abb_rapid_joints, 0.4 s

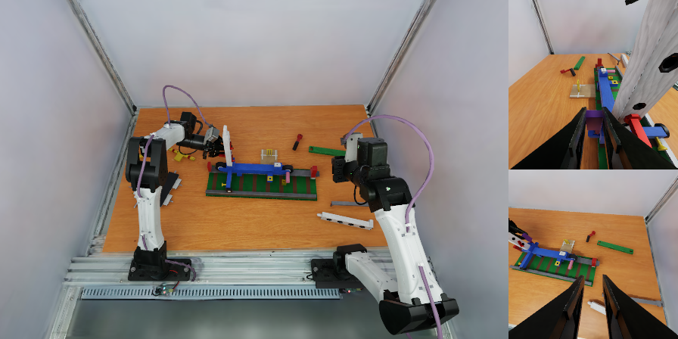R joints 8 50 62 -52 -1 0, 263 -267 278, 75 12 -65, 14 -99 -1, 24. L joints -7 131 96 -46 75 81, 426 91 117, -8 -97 -25, -100 8 0, 21. Camera -173 -9 944, 52 0 -85, 0 -100 0
T_ROB_R: MoveAbsJ [7.7,49.9,62.0,-52.0,-0.6,0.2], vmax, fine, tool0;
T_ROB_R: g_MoveTo 24.0;
T_ROB_L: MoveAbsJ [-6.6,130.7,96.2,-46.0,75.1,81.0], vmax, fine, tool0;
T_ROB_L: g_MoveTo 21.0;

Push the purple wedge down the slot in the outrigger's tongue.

T_ROB_R: g_MoveTo 24.2;
T_ROB_L: MoveAbsJ [-6.6,131.5,95.3,-43.5,75.4,80.4], vmax, fine, tool0;
T_ROB_L: g_MoveTo 9.4;
